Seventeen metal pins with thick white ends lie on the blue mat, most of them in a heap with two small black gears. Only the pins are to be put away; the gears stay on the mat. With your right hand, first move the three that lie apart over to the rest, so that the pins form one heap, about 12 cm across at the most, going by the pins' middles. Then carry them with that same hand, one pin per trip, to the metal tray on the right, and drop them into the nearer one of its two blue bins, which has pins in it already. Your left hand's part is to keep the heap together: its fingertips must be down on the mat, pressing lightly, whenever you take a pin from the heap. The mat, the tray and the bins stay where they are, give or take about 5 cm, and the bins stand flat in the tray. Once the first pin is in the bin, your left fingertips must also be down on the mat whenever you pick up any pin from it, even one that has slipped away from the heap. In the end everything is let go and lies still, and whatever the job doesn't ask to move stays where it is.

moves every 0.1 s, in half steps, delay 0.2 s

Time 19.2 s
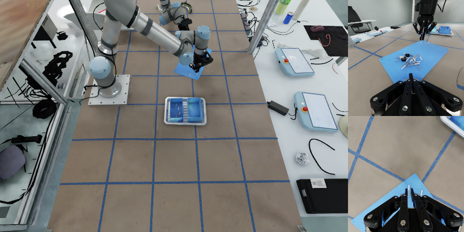C562 R541744469500600500414500449013 L534746534537556425410500456000

R500526502 L500504502
R498518502 L500504502
R498514502 L500504502
R498510502 L500504502
R498508502 L500504502
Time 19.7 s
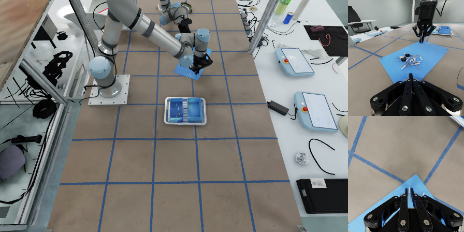C562 R542747469500600500414500449013 L534746534537556425410500456000

R500506500498500500487 L500504502
R500506500498500500487 L500504502
R500504500498500500487 L500504502
L500504502
R498494502 L500504502
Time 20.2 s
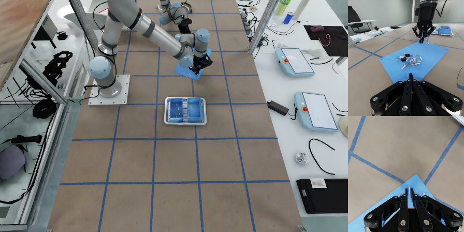C562 R542748469500600500414500449005 L534746534537556425410500456000

R498484502 L500504502
R498472502 L500504502
R500460500 L500504502
R502452500 L500504502
R502456500 L500504502
